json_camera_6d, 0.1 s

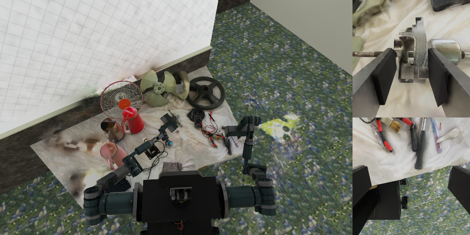R 415 145 1362, -1 46 89, 100 -2 2, 80. L -20 12 1635, 32 -28 91, 63 78 1, 31. Camera 1506, -1 -49 -87
{"right": {"position": [0.415, 0.145, 1.362], "rotation": [-0.027, -0.887, 0.462, 1.000, -0.020, 0.020], "gripper": 0.080}, "left": {"position": [-0.020, 0.012, 1.635], "rotation": [0.707, -0.566, -0.424, 0.629, 0.777, 0.012], "gripper": 0.031}}

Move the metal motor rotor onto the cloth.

{"right": {"position": [0.414, 0.145, 1.362], "rotation": [-0.028, -0.887, 0.461, 1.000, -0.021, 0.021], "gripper": 0.080}, "left": {"position": [-0.021, 0.005, 1.623], "rotation": [0.704, -0.564, -0.431, 0.630, 0.776, 0.015], "gripper": 0.022}}
